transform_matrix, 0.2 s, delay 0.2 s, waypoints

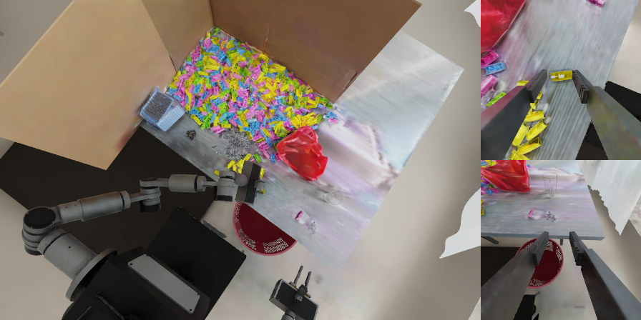R 317 -407 116, 79 -1 -61, 1 -100 3, 31. L 497 -86 63, 18 -43 -88, -93 -38 -1, 37. Camera 391 -46 1232, 13 9 -99, 57 -82 0
right matrix: 0.608 0.007 0.794 0.317 0.025 -1.000 -0.011 -0.407 0.794 0.026 -0.608 0.116; gripper: 0.031
left matrix: 0.331 -0.926 0.182 0.497 -0.820 -0.378 -0.430 -0.086 0.467 -0.007 -0.884 0.063; gripper: 0.037

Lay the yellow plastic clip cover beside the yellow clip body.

right matrix: 0.608 0.006 0.794 0.317 0.025 -1.000 -0.011 -0.407 0.794 0.027 -0.608 0.116; gripper: 0.030
left matrix: 0.237 -0.967 0.090 0.481 -0.867 -0.252 -0.431 -0.018 0.439 0.024 -0.898 0.057; gripper: 0.036
